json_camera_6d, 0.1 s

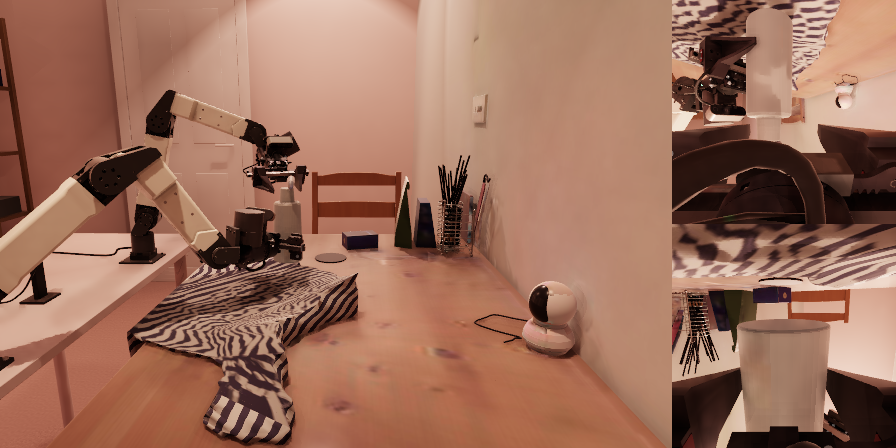R -117 42 1116, 41 -9 91, -91 -10 40, 70. L -126 -88 1162, 37 60 -71, 91 -9 40, 70. Camera 394, -1 -98 -22
{"right": {"position": [-0.117, 0.042, 1.116], "rotation": [-0.052, 0.991, 0.126, -0.909, -0.099, 0.404], "gripper": 0.070}, "left": {"position": [-0.126, -0.088, 1.162], "rotation": [-0.178, 0.795, 0.580, 0.913, -0.086, 0.399], "gripper": 0.070}}

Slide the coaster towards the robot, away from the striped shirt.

{"right": {"position": [-0.117, 0.042, 1.116], "rotation": [-0.054, 0.990, 0.127, -0.909, -0.101, 0.404], "gripper": 0.029}, "left": {"position": [-0.117, -0.079, 1.196], "rotation": [-0.245, 0.754, 0.609, 0.873, -0.101, 0.477], "gripper": 0.071}}
